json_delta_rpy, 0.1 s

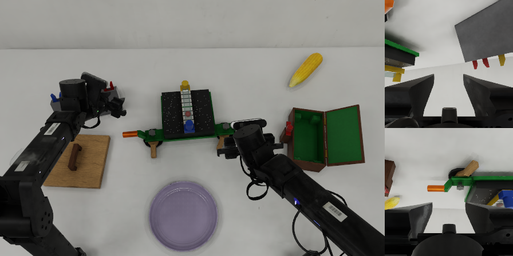R 345 -149 131, 71 6 -70, -9 100 -1, 53. L 499 242 119, 72 -33 -61, 42 91 1, 49. Camera -18 -20 885, 47 2 -88, 1 -100 -2

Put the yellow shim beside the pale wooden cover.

{"right": {"grip": 0.61}, "left": {"position": {"x": 2.1, "y": 12.6, "z": 0.0}, "rotation": {"roll": -0.3, "pitch": -0.3, "yaw": 5.7}}}
